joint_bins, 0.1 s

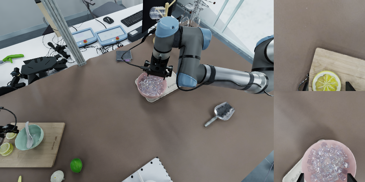R joints 50 -71 119 -106 122 -83, 453 -330 216, 0 0 -100, 74 67 0, 87. L joints -62 -118 -63 -116 -129 -22, 661 533 31, 0 0 -100, -27 -96 0, 76. Camera 153 -21 799, 42 -26 -87, -52 -85 0

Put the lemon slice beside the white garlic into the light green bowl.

128 128 128 128 128 128 255 128 128 128 128 128 128 222
